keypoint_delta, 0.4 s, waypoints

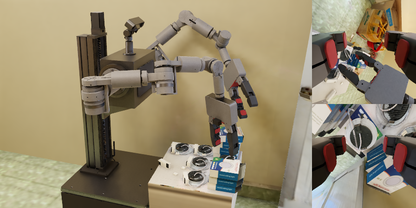R 356 817 1580, 16 98 11, -54 0 84, 106. L 489 652 1690, 24 64 -73, 15 -77 -62, 106. Base. Camera 943, 0 34 94, 100 0 0

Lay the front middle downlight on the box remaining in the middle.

R450441502500500501498501500 L500500500 B500500500
